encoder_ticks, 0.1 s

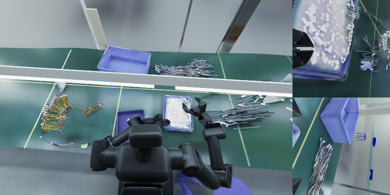R joints 23 -39 -27 -130 -40 34 21, 490 -320 275, 86 41 -30, 44 -90 5, 108. L joints -18 16 -54 -98 8 31 -26, 367 -188 62, 22 -85 -48, -97 -26 1, 8. Camera -110 -24 1345, 49 3 -87, 5 -100 -1
2306,1602,1743,573,1597,2440,2285,108,1839,2226,1434,928,2138,2405,1758,8

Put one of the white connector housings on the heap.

2306,1602,1743,573,1597,2440,2285,108,1838,2220,1433,944,2138,2384,1759,21
